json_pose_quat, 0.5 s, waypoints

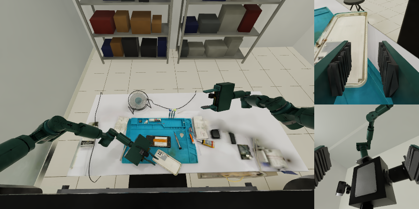R 450 -252 303, -29 94 20, -56 0 -83, 80. L 208 17 30, -46 -79 -42, -84 53 -8, 28. Base. Camera 61 -1 847, 56 0 -83, -1 -100 -1
{"right": {"position": [0.450, -0.252, 0.303], "rotation": [0.703, -0.627, 0.083, 0.326], "gripper": 0.080}, "left": {"position": [0.208, 0.017, 0.030], "rotation": [0.456, 0.388, -0.746, 0.290], "gripper": 0.028}, "base": [0.000, 0.000, 0.000]}

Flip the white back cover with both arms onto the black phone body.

{"right": {"position": [0.450, -0.252, 0.304], "rotation": [0.703, -0.627, 0.083, 0.325]}, "left": {"position": [0.208, 0.015, 0.030], "rotation": [0.457, 0.388, -0.746, 0.289], "gripper": 0.023}}
